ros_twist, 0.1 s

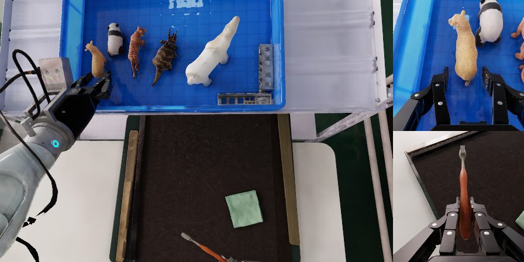R 250 -5 113, 35 81 -47, 89 -44 -10, 13. L 711 330 347, 80 9 -60, 11 -99 1, 46. Camera 446 8 895, 23 11 -97, 7 -99 -10

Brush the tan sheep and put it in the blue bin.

right_twist: {linear: {x: 0.001, y: -0.004, z: -0.036}, angular: {x: -0.18, y: -0.13, z: 0.15}}
right_gripper: {position: 0.000}
left_twist: {linear: {x: 0.000, y: 0.000, z: 0.000}, angular: {x: 0.00, y: 0.00, z: 0.00}}
left_gripper: {position: 0.046}
